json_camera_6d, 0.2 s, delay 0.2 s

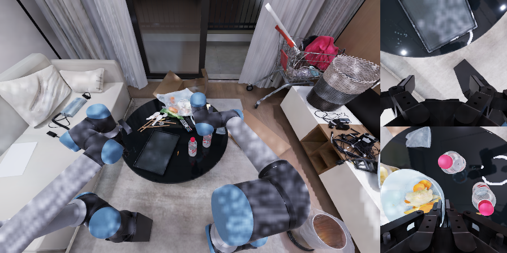R 53 -19 925, 6 37 93, -15 92 -36, 4. L -369 127 786, -1 66 76, 70 54 -46, 85. Camera 1000, -1 -62 -78
{"right": {"position": [0.053, -0.019, 0.925], "rotation": [0.988, 0.116, -0.105, -0.146, 0.923, -0.356], "gripper": 0.004}, "left": {"position": [-0.369, 0.127, 0.786], "rotation": [0.711, -0.528, 0.464, 0.703, 0.540, -0.463], "gripper": 0.085}}

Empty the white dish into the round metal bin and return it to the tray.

{"right": {"position": [0.221, -0.004, 0.851], "rotation": [0.935, 0.272, -0.228, -0.336, 0.886, -0.319], "gripper": 0.000}, "left": {"position": [-0.369, 0.127, 0.786], "rotation": [0.711, -0.528, 0.464, 0.703, 0.540, -0.463], "gripper": 0.085}}
